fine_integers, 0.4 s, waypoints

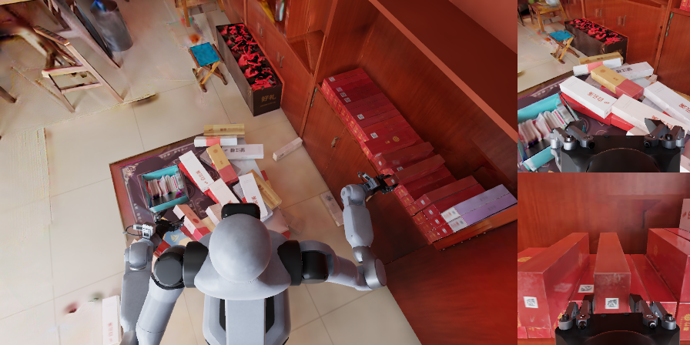R 454 -749 138, 37 -89 -26, -93 -38 0, 47. L 298 322 130, 78 -24 -58, -28 -96 2, 90. Camera -168 -24 1360, 48 -3 -88, -2 -100 2
45351,-74883,13788,17131,-11478,13174,4657,29828,32228,13027,26462,-3664,13546,8980

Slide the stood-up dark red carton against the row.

45151,-74878,14588,17117,-11534,13148,3196,29828,32228,13027,26462,-3664,13545,8980
